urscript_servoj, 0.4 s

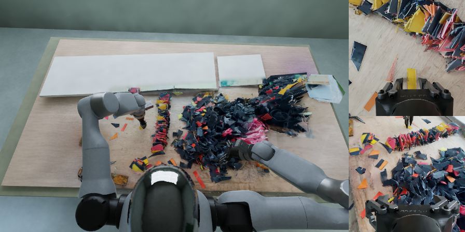R joints -77 -19 5 124 58 -9 -24, 315 -255 168, 26 52 -82, 90 -43 1, 101. L joints 146 78 -47 -70 -102 29 25, 529 187 13, 0 0 -100, -87 -49 0, 36. Camera -15 -10 1230, 46 -1 -89, 2 -100 2
servoj([-1.3516, -0.3379, 0.0804, 2.1694, 1.0132, -0.1508, -0.4233]) # right
rq_move(2) # right
servoj([2.5544, 1.3649, -0.8221, -1.2275, -1.7852, 0.5084, 0.4346]) # left
rq_move(164) # left

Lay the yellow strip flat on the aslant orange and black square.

rq_move(1) # right
servoj([2.5589, 1.3649, -0.8222, -1.2264, -1.7852, 0.5070, 0.4292]) # left
rq_move(255) # left
